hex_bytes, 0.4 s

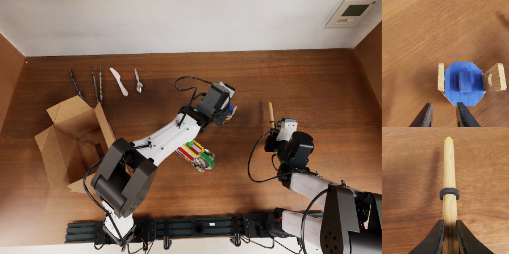R 321 740 273, 3 58 82, 100 2 -5, 11. L 108 684 347, 38 75 54, 82 0 -58, 21. Camera 793, 0 93 36, 100 0 0

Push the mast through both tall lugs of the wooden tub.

85E80C753AEE80663AFFF8038028D77F57FF815C27
